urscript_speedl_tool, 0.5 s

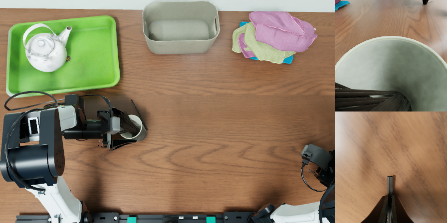R 502 890 104, -2 100 -3, 60 4 80, 3. L -82 840 231, 97 23 7, 7 0 -100, 66. Camera 904, 3 94 33, 100 -3 0

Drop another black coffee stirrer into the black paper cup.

speedl(in_tool([0.087, -0.041, -0.143, -0.06, 0.45, 0.09]), a=5) # right
rq_move(255) # right
speedl(in_tool([0.000, 0.000, 0.000, 0.00, 0.00, 0.00]), a=5) # left
rq_move(72) # left
